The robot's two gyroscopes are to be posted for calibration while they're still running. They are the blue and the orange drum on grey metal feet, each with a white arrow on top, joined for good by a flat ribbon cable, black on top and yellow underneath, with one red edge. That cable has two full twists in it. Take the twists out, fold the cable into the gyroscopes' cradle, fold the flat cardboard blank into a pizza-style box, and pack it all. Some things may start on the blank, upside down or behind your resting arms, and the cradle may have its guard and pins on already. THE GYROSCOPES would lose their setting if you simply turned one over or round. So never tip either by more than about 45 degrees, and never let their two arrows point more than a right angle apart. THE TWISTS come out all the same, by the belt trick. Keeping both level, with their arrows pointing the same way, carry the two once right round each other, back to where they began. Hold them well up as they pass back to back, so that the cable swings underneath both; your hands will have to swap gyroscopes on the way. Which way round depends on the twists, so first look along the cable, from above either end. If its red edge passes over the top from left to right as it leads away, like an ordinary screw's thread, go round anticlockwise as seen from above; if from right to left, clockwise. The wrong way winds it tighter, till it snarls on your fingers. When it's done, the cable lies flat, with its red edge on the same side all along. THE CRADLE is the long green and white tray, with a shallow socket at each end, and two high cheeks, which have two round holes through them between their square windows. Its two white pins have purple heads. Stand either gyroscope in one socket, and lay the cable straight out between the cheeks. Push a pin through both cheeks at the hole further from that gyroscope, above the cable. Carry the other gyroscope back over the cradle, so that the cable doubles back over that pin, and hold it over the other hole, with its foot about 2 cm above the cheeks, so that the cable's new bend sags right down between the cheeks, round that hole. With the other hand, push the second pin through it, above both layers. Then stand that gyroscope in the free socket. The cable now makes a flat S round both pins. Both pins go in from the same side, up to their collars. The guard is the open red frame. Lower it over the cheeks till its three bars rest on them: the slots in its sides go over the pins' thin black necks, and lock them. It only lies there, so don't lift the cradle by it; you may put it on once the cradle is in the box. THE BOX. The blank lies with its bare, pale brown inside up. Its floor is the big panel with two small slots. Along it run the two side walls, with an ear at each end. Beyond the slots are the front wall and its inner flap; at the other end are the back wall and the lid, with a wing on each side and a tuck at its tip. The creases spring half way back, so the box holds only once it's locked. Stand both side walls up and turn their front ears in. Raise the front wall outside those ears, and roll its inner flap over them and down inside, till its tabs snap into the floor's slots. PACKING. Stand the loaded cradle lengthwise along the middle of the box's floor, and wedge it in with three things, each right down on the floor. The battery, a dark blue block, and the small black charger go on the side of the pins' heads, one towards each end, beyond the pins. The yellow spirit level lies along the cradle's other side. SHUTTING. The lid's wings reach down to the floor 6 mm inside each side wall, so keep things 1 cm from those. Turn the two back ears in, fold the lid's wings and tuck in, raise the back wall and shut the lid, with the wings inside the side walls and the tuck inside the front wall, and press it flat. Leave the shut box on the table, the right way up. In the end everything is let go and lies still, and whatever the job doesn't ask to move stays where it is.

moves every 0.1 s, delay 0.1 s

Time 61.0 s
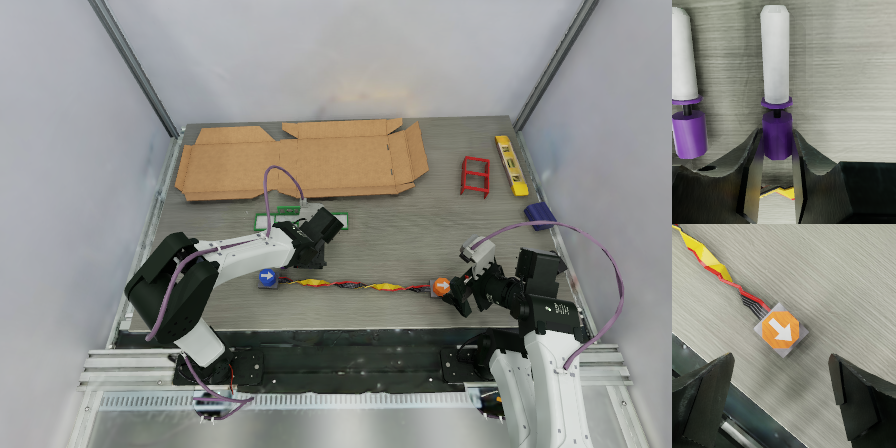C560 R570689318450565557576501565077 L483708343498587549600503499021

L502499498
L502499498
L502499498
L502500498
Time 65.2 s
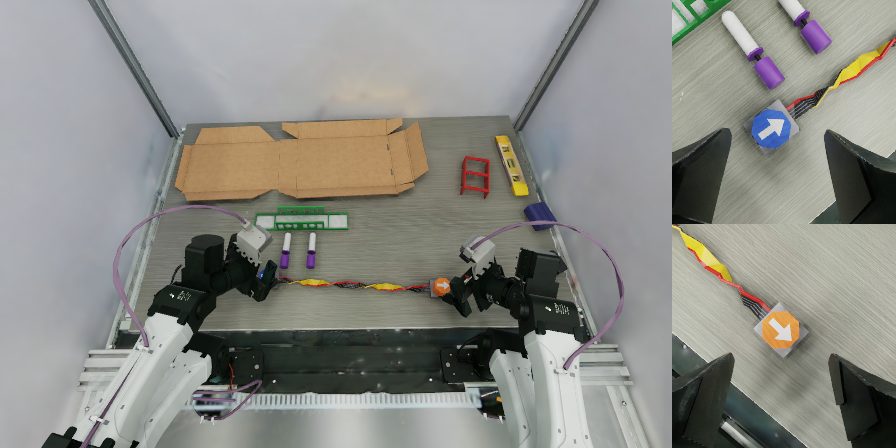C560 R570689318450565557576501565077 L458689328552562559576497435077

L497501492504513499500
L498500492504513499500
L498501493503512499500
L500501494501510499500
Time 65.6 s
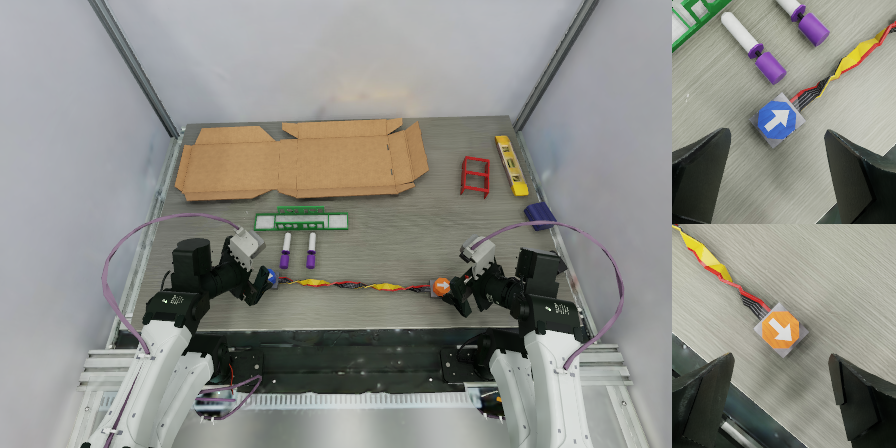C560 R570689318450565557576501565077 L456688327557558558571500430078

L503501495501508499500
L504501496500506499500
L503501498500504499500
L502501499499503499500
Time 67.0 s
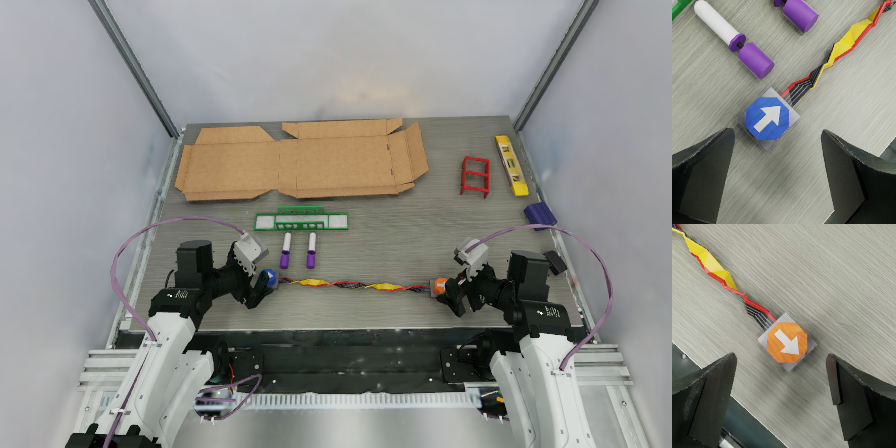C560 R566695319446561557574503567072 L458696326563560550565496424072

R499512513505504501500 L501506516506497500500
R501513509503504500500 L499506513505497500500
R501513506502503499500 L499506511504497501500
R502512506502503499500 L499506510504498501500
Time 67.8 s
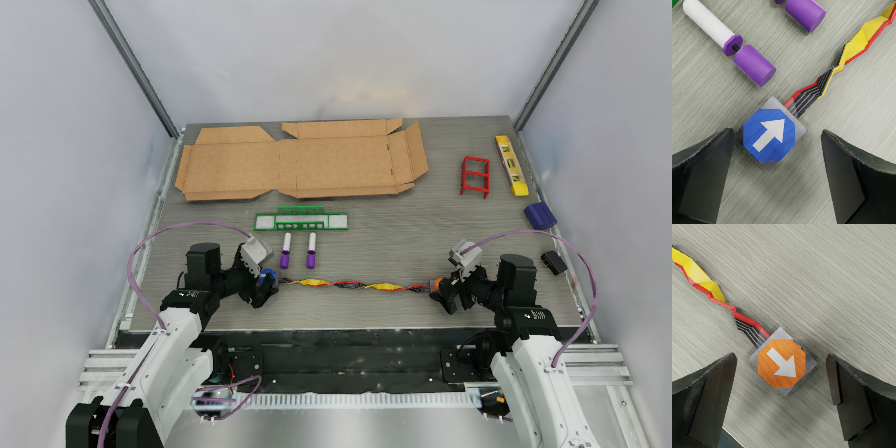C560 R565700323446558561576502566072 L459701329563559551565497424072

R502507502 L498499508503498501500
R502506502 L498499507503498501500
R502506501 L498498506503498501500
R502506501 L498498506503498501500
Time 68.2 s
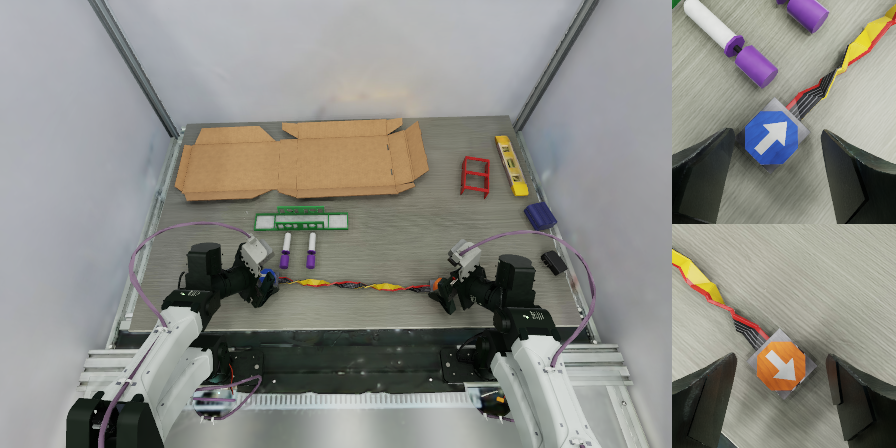C560 R565700323446557561576501566072 L459702329563558552565498424072

R502507500 L498499505502498501500
R502507500 L498499505502498501500
R502507500 L498499505502498501500
R502507500 L498499505502498501500
R502507500 L498499505502498501500
R502507500 L498499505502498501500
R502506500 L498499505502498501500
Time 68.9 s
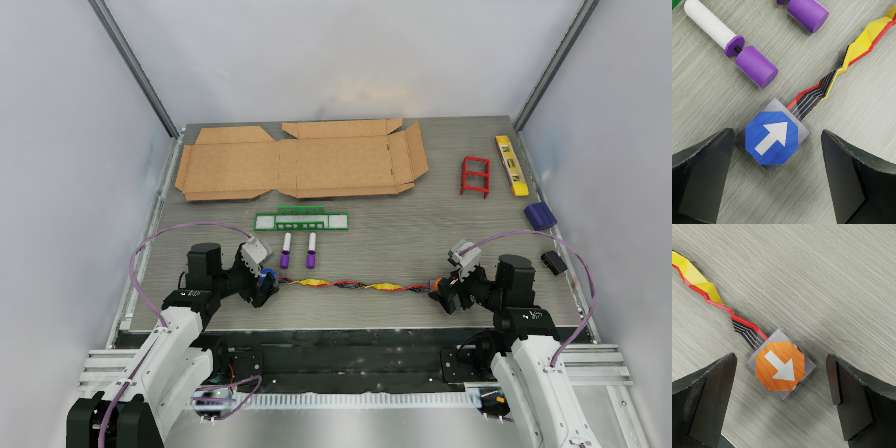C560 R565701323446558561576501565072 L459702329563558552565498424072

R501502501 L498499505502498501500
L498499505502498501500
L498499505
L499500504
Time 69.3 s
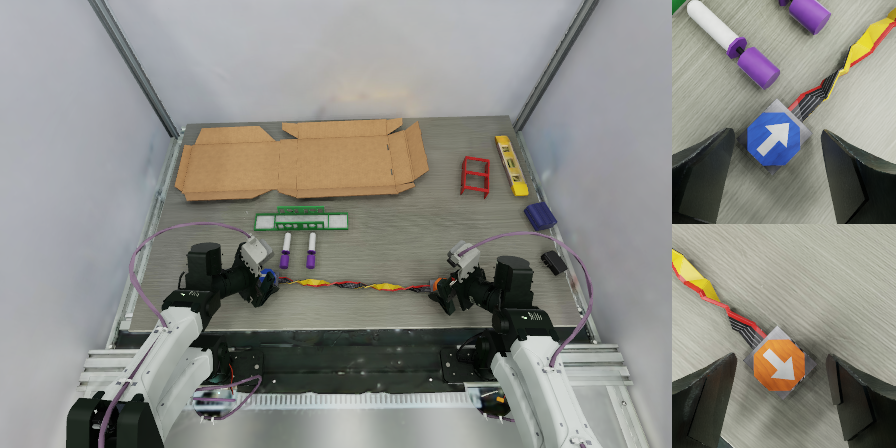C560 R565702323447558562576501564072 L459701330562558553565499424072

hold
hold
hold
hold
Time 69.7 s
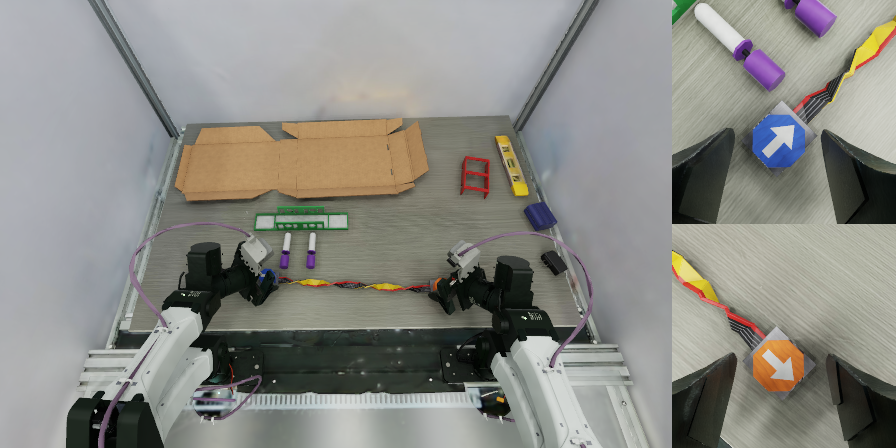C560 R565702323448558562577500564072 L459701331562557554566500425072

R500500500500499500460 L500500500499499500460
R500500500500499500460 L500500500499499500460
R500500500500499500460 L500500499500500500460
R502501500500500500463 L499500500500500501463
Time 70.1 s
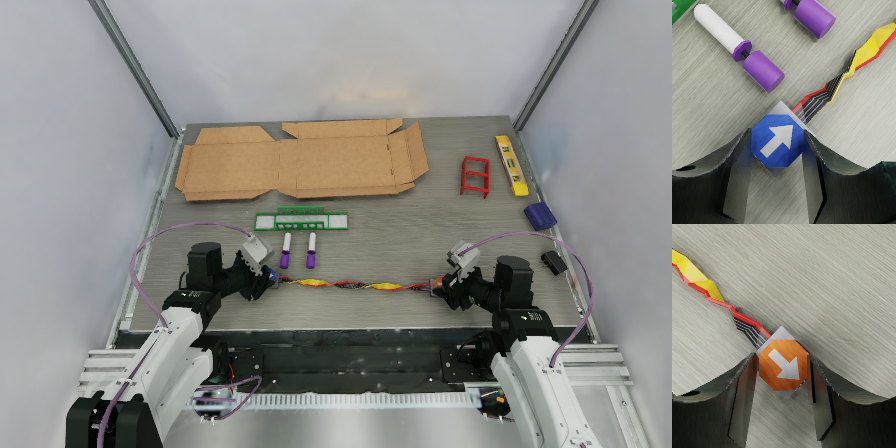C560 R565701323447558562576501565038 L459701331562557554566500425038

R502501500500500500463 L499500500500500500463
R501501500500500500463 L499501499499500500463
hold
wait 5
R497491500500497499490 L503490499500498500490
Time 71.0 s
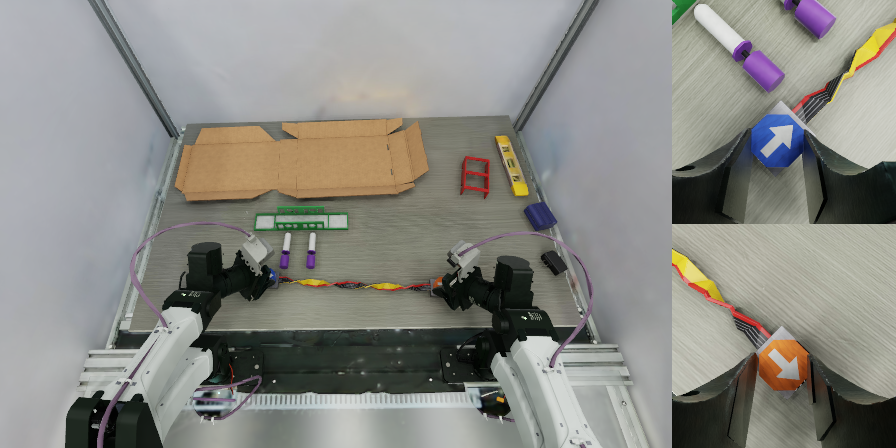C560 R565701323446558562576501565038 L459701331562557554566500425038

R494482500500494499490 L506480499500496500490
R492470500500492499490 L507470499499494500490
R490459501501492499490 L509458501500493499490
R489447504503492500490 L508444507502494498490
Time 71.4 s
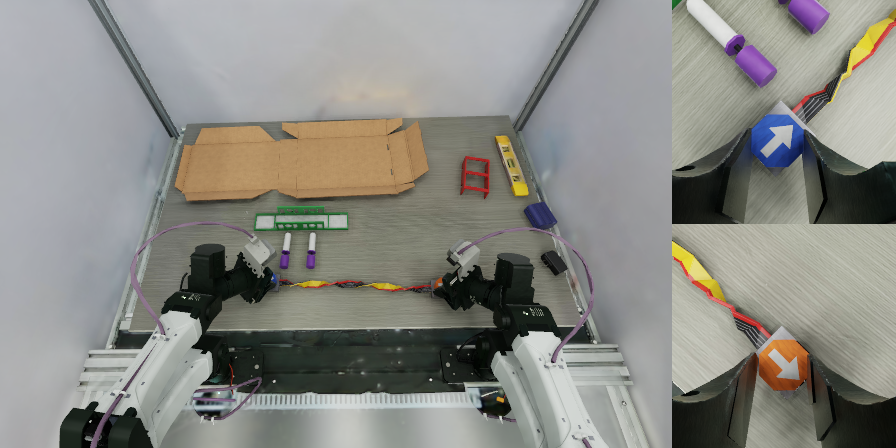C560 R564697323446561558574503567038 L461697328559561553568498427038

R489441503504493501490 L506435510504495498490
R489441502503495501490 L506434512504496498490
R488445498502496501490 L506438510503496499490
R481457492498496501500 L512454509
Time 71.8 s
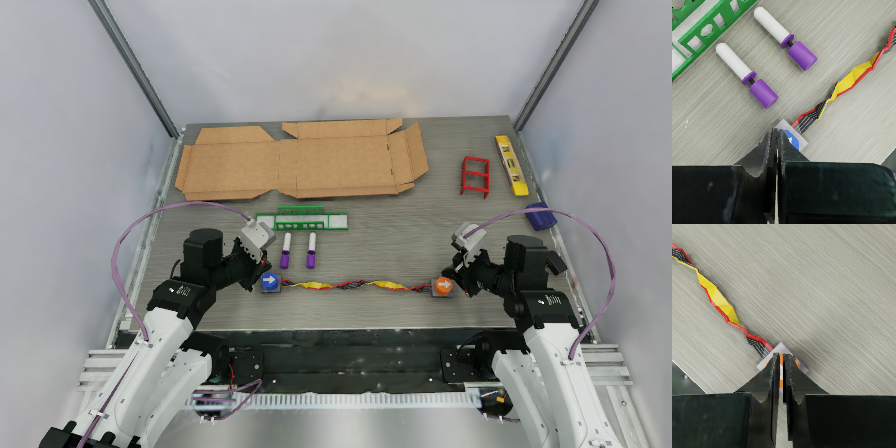C560 R562680326443557560571497570000 L463679331559555558569501428000

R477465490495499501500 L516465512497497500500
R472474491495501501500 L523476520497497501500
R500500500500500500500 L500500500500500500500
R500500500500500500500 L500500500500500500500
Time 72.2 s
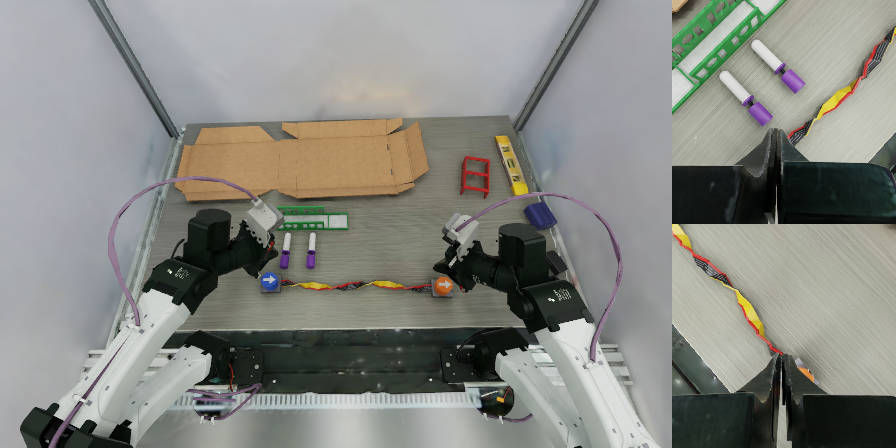C560 R553673322437557553564499577000 L470674334560560553568498426000

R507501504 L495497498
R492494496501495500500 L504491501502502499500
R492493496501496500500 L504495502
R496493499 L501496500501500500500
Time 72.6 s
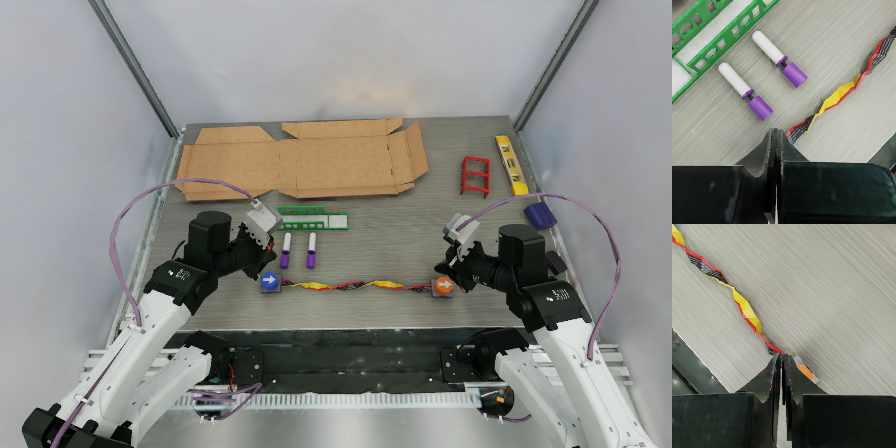C560 R556675324440558555567499574000 L467676333558560555570498429000

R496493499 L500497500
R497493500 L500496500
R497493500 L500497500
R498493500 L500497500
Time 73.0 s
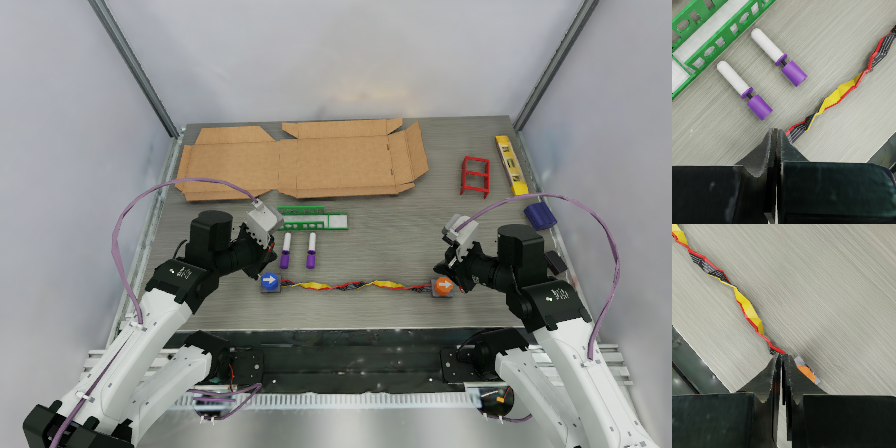C560 R556675324440558555567499575000 L467676333558560555570498429000

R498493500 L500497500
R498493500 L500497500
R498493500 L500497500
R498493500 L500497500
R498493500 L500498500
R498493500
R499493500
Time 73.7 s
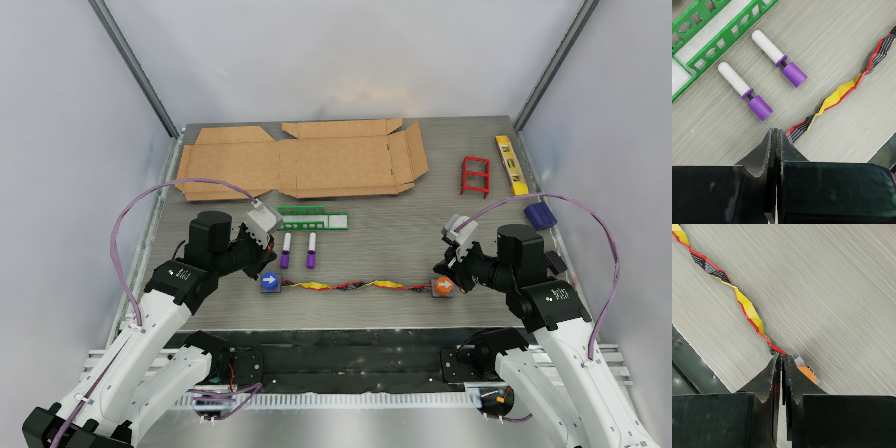C560 R555674323439558555566499575000 L467675333558560555570498428000

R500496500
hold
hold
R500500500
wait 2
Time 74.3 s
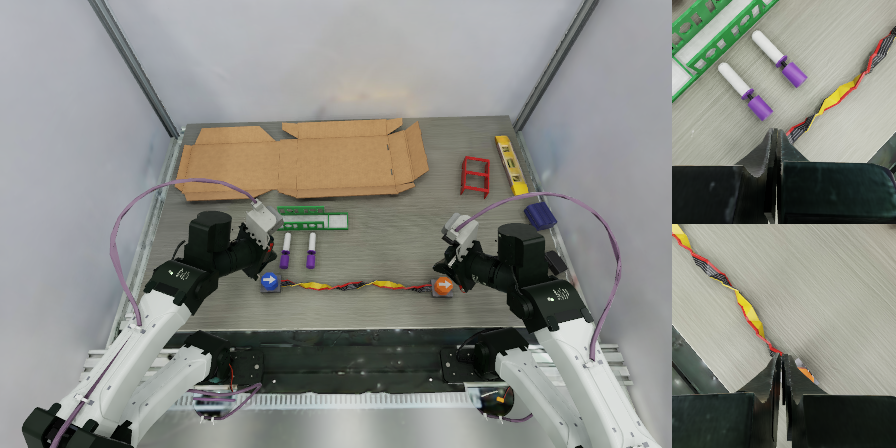C560 R555673324439557555566498575000 L467675333558560555570498428000

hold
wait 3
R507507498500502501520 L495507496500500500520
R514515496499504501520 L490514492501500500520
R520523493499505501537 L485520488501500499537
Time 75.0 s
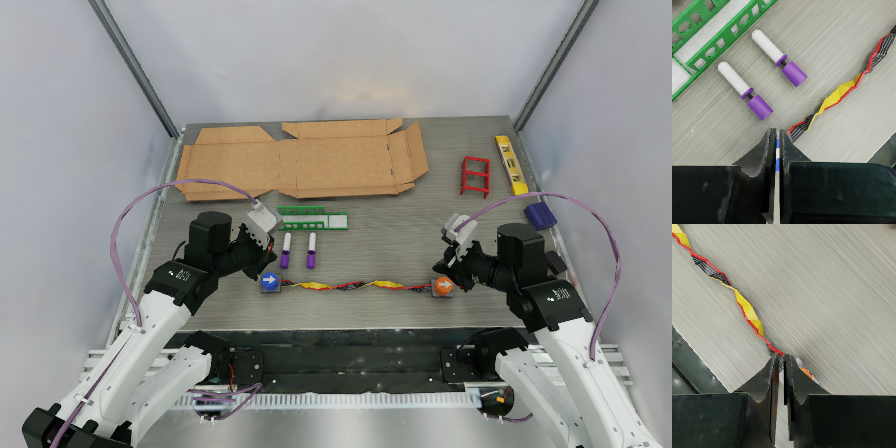C560 R557673324441557557568498574019 L466677332558560555570499429019

R522532489497504501520 L484520487501501499521
R518533487497501501533 L488517488501503498533
R513530487497499501521 L492516488501504498520
R509527487497497502514 L495515488500505498514
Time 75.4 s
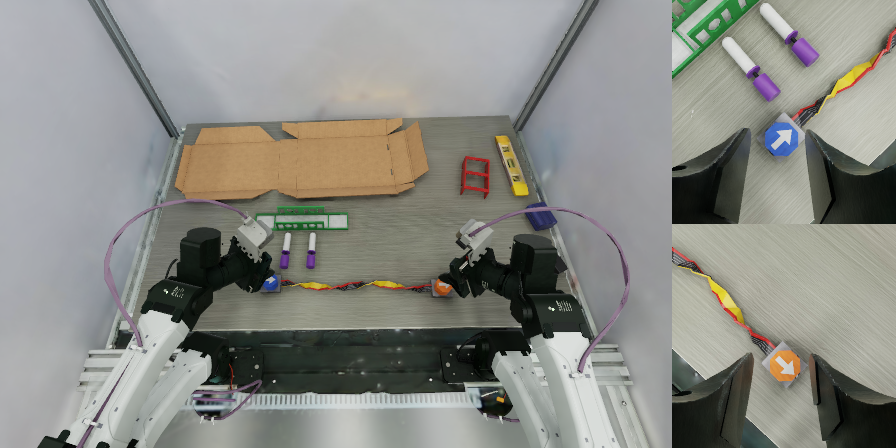C560 R565680323447558562575498566058 L460683329556558559572501431057

R503519488498496502500 L498510490499505498500
R501516489498496502520 L499508491499505498520
R499515490499495502520 L500507492499504498520
R500516490498496502514 L499508491499504498514
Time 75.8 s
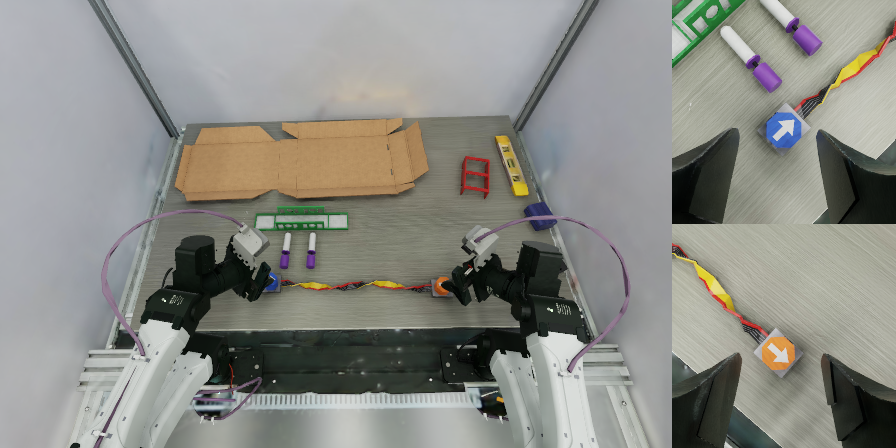C560 R568683322447558562575498566078 L458685327557558559571502430077

R502517490498497502500 L499508491498503498500
R501516490498497503500 L499508491498503498500
R500516490498497503500 L500508491498503498500
R499516490498497503500 L500507491498504498500
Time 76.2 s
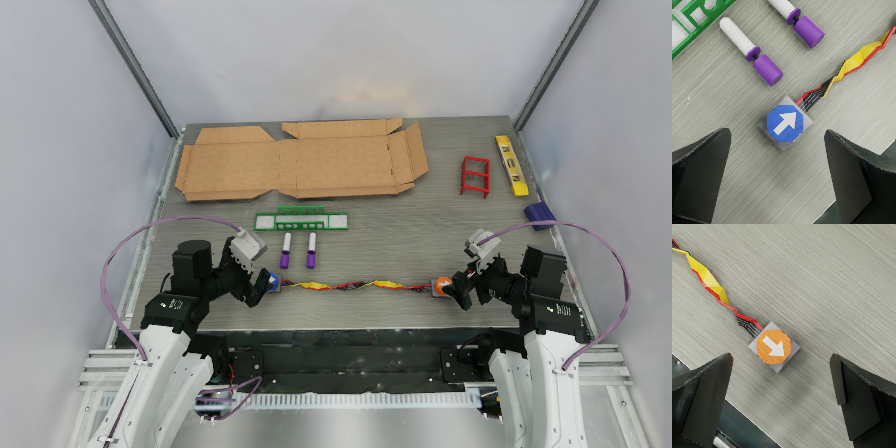C560 R570686322449558563577498564079 L457688326556558559571502430077

R496513491498496503500 L501505493498503498500
R494511492498496503500 L502503494498503497500
R493509493498496503500 L504502494498503497500
R493509493498497504500 L504502495498503497500
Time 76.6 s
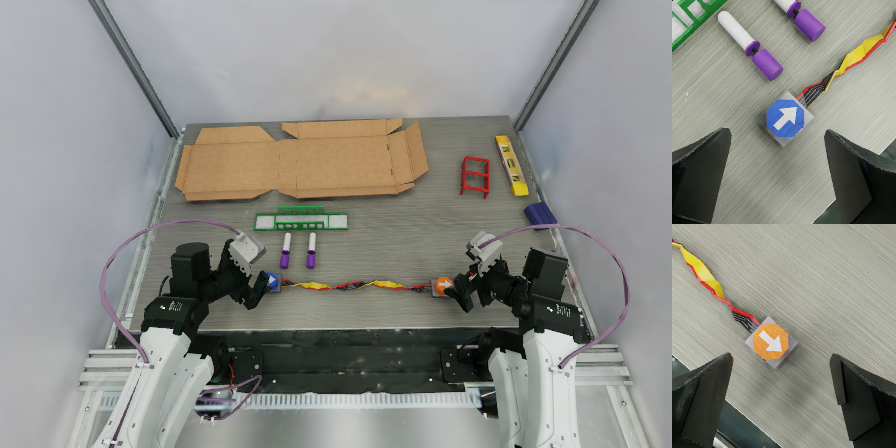C560 R571687321449558563577497564079 L456688325557558559571502429077

R494509493498497504500 L504502495498503498500
R494509493498497504500 L503502495498503498500
R493509493498497504500 L503502495498502498500
R494509493498497504500 L503502495498502498500
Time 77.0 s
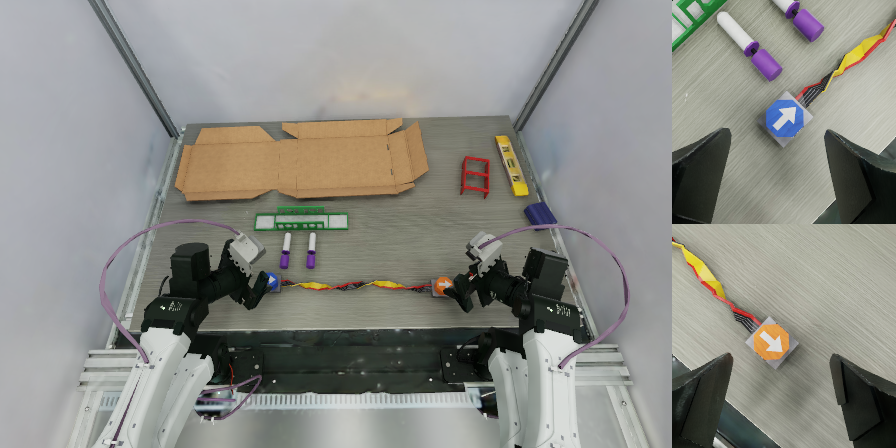C560 R571687321449558563576497565079 L456688325557558558570502429077

R494509493498497503500 L503502495498502497500
R494509493498497503500 L503502495498502497500
R494509493498497503500 L503502495498502498500
R494509493498498503500 L504502496498502498500
R494508493498498503500 L503502496498502498500
R494509493497498503500 L503502496498502498500
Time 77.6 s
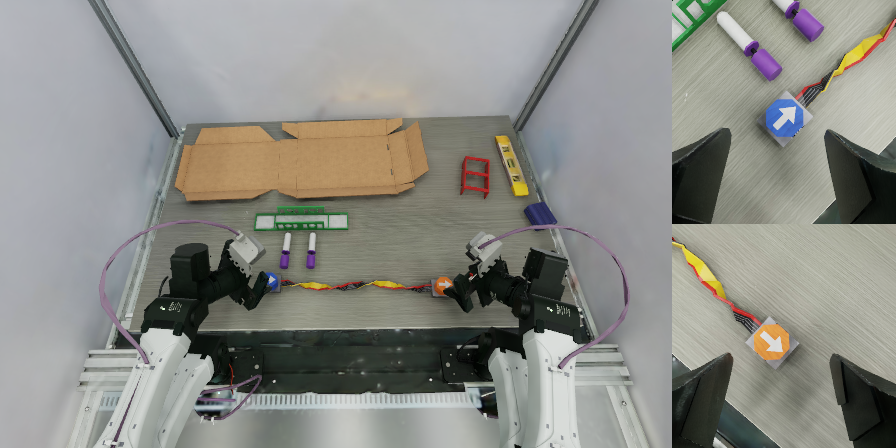C560 R571687321449558563576497565079 L456688325557558558570502429077

R495509493497498503500 L503502496498502498500
R495509493497498503500 L503502496498502498500
R495509493497498503500 L503502496498502498500
R495509493497498504500 L503502496498502498500
R495509493497498504500 L503502496498502498500
R495509493497498504500 L503502496498502498500
R494509493497497504500 L503502496498502498500
R494509493497497503500 L503502496498502498500
R494509493497497504500 L503502496498502498500
R494509493497498503500 L503502496498502498500
R494509493497498503500 L503502496498502498500
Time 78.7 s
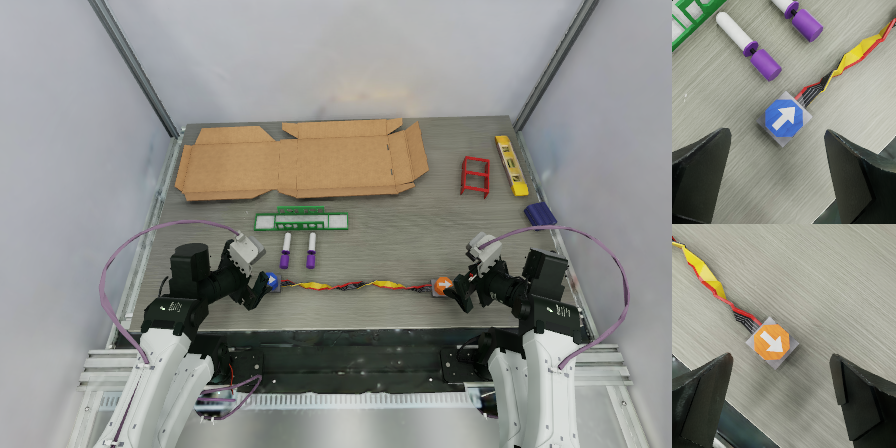C560 R571687321449558563576497565079 L456688325558557558570502429077

R490518498497497504493 L507512500498501498493
R487526503497497503493 L510519504498500498493
R486531506497497503495 L511523508499499498495
R490526509 L509517512
R497521509 L504510515502496499500
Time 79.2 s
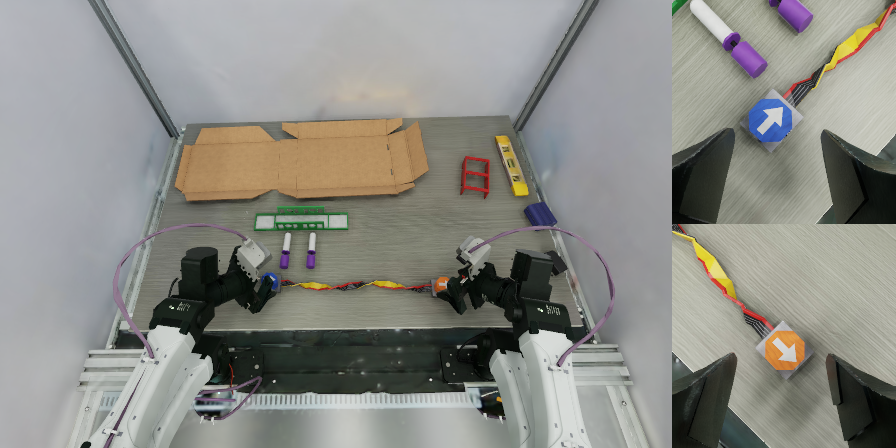C560 R566694321444559558572500569072 L459696324559560554568498427071

R500518508 L502506514504496499500
R501517504 L501505512503496499500
R500517502 L500506509503497499500
R499517500 L500506508502497499500
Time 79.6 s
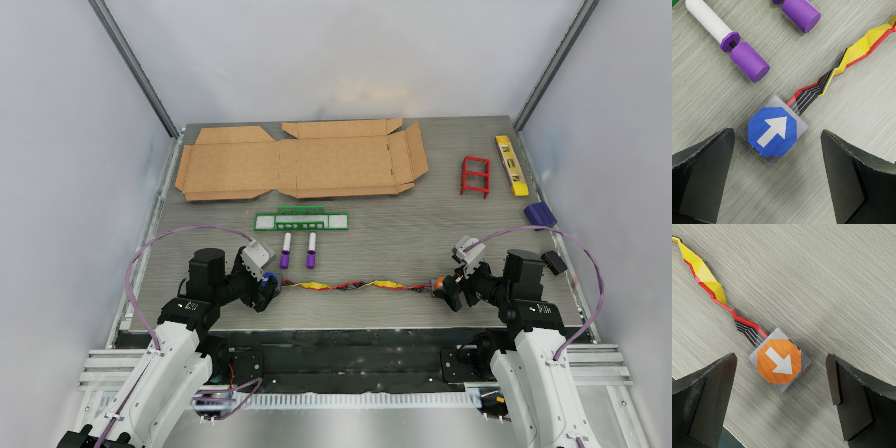C560 R567697324445558560574499567072 L460699326559559556569499428071

R499518499 L500506507502498499500
R499517499 L500506506502498499500
R499516499499500501500 L500504506
R499513498 L500501506
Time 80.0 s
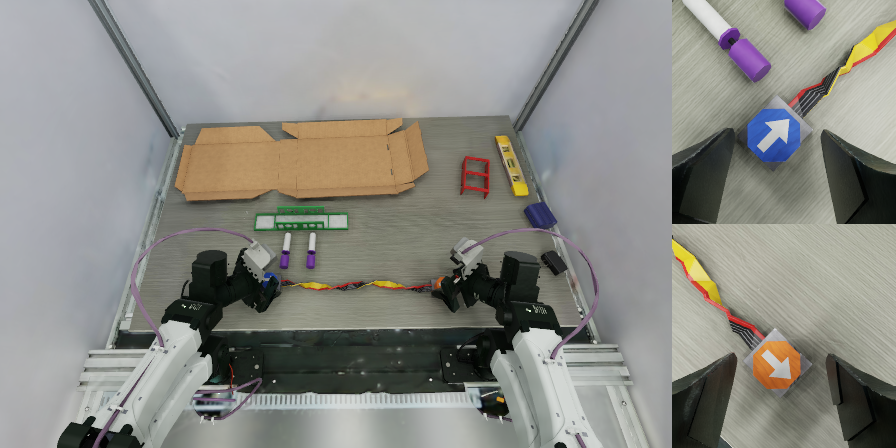C560 R566700324445558561574499567072 L460702327558559556569500428071

R499510498 L500499506
R499508497 L500498505
R499509496 L500499504
R499509496 L500499503
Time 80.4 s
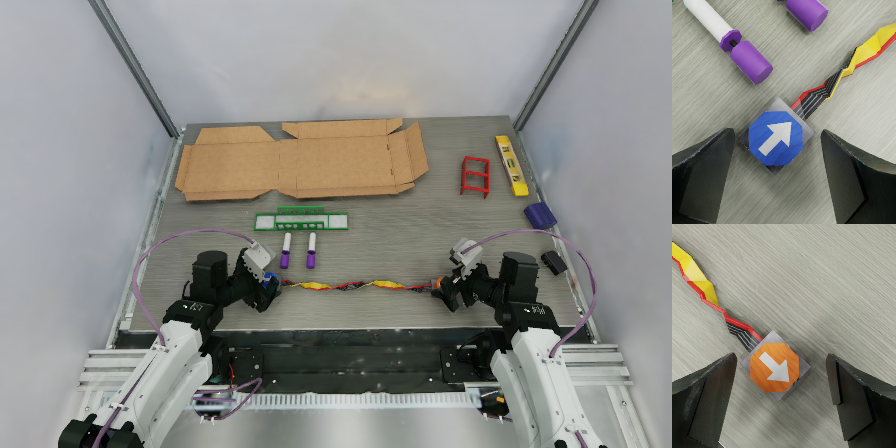C560 R566700325445557561574499567072 L460702327559558557569500428071

R499509496 L500499503
R499509496 L500499503
R499509496 L500499503
R499509495 L500499503
R499508496 L500499503
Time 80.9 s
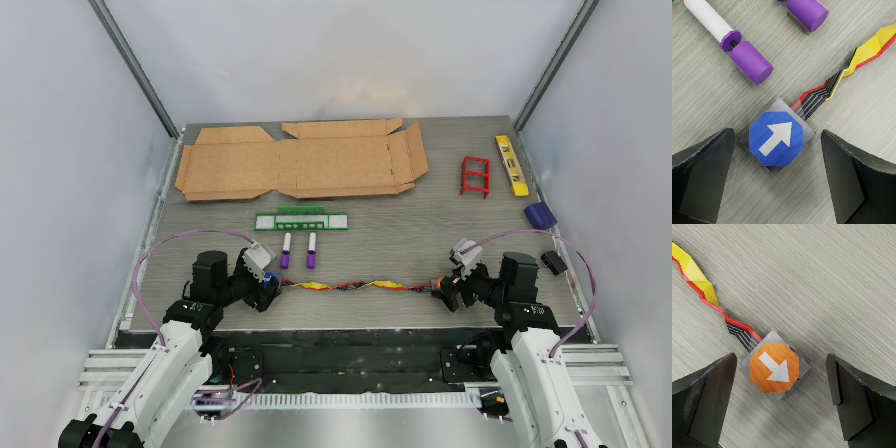C560 R566701324445558561574499567072 L460702327558558557570500428071

R499505497 L500500502
R499503498
R499503498
R499503498
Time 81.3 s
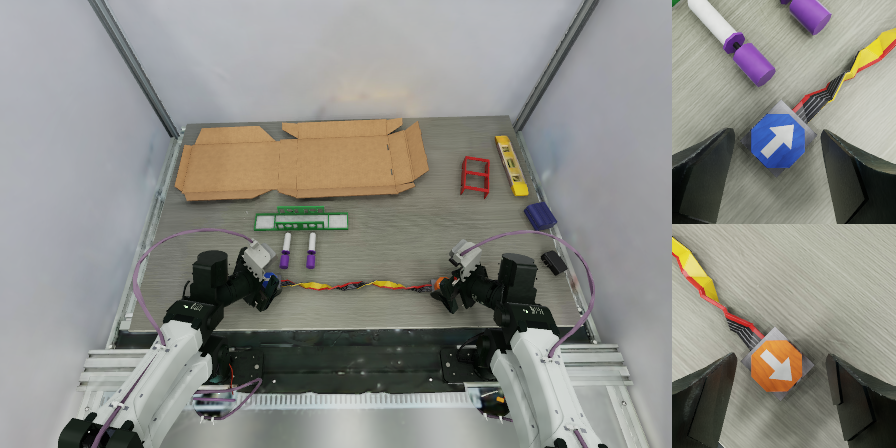C560 R566702324445558560574500567072 L460702328558557558570500429071

R499502498
R499502498
R499502499
hold
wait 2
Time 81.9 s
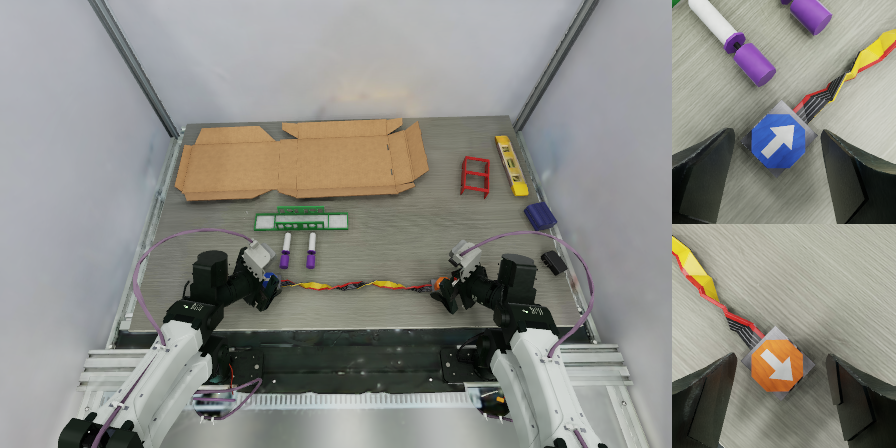C560 R566702324445558560574500567072 L460702328558557558571500429071

hold
R499501499499499501460 L500500500500500500460
R499500499500499501460 L500500500500500500460
R499499499500499501460 L500500500500500500460
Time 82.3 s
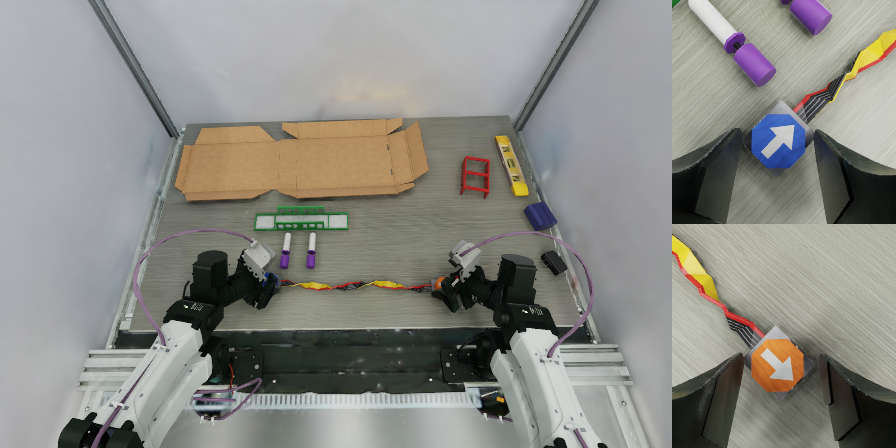C560 R566703324445558560574501568038 L460702328558557558571500429038

R499499500500499500463 L499500500500500500463
R499499500500499500463 L499500500500500500463
R500499500500499500463 L499500500500500500463
hold
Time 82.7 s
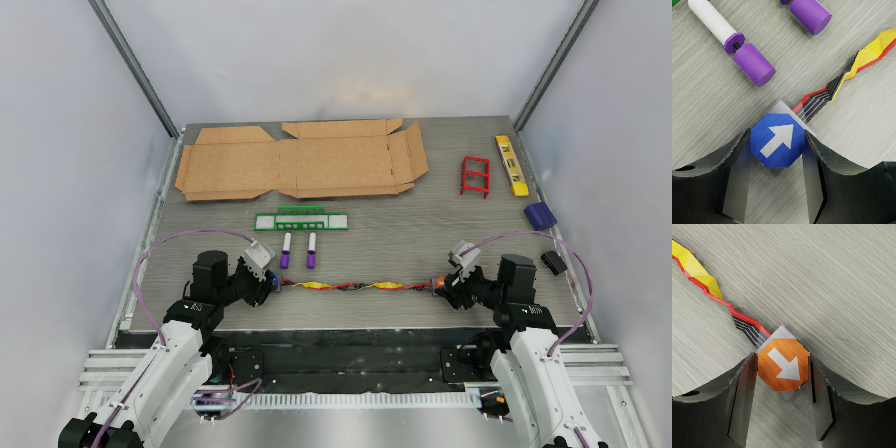C560 R566703324444558560574501568038 L460702328558557558571500429038

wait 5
R496496499501498500490 L504497500
R493493499501496499490 L507494500500499500490
R491487499501495499490 L509489500
R490482500501496499490 L509483500
R491475501 L508477501
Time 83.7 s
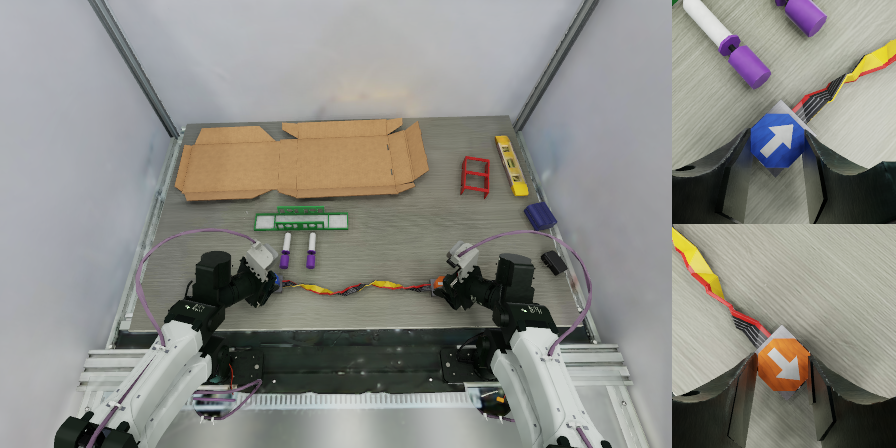C560 R564702322442559556571502571038 L462702327558558557570501428038

R492469505 L507471504500497499490
R496472507504501500490 L506472506502497499490
R498478508504502500490 L504474509503497498490
R500484507504502500490 L503477511505497498490
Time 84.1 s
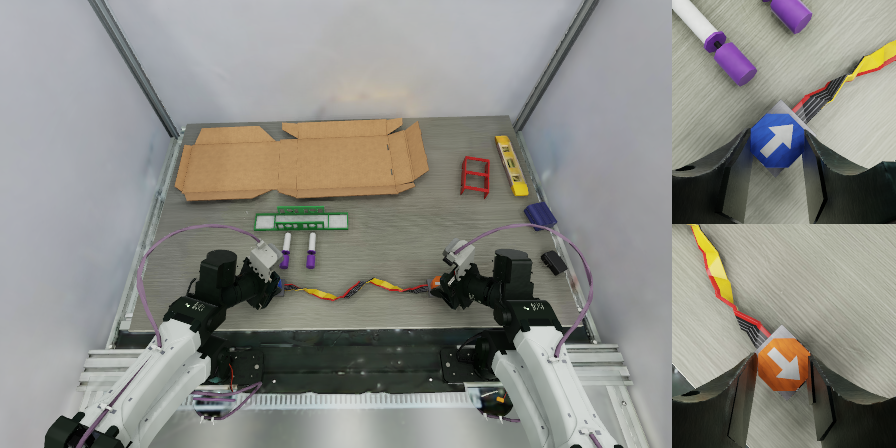C560 R562698322441560554569503572038 L463701325557562554570498429038

R500486507504502500490 L502478511505498498490
R500485508505502500490 L503476512506498497490
R500485508505501500490 L504476513507499497490
R500485508506501500490 L504475513507499497490
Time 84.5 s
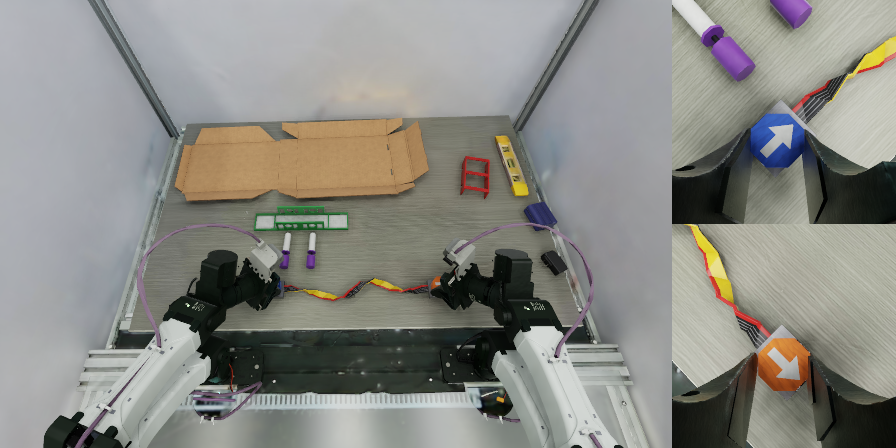C560 R562699322442561554570504571038 L463701324556563554571497429038

R500484508506501500490 L504475514507499497490
R500484509506501500490 L504475514507499497490
R500485509506501500490 L504475514507499497490
R500485509506501500490 L505474514508499497490
R500485509506501500490 L505474514508499497490
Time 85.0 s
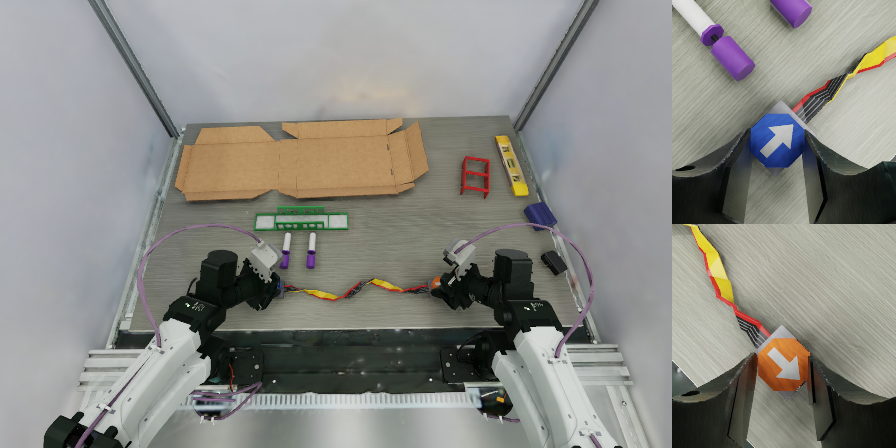C560 R562699321442561554570504571038 L463701324556563554571497429038

R500485509506501500490 L504476513507499497490
R500485509506501499490 L503482510506499498490
R500485509506501500490 L503483510506499498490
R500485508505501500490 L503483509506499498490
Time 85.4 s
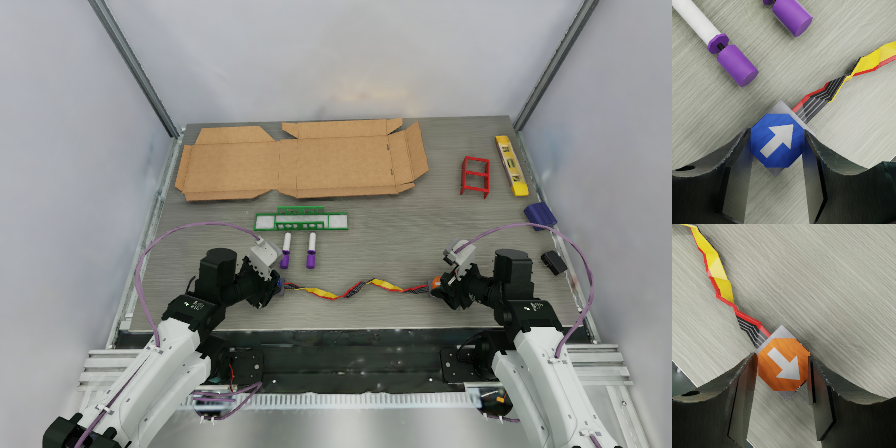C560 R562698322442560555570503571038 L463699325556562555571498429038

R500486508505501500490 L503483510505499498490
R500486508505501500490 L503483510505499498490
R500487507505501500490 L503484510505499498490
R500487507505500500490 L503483510506499498490
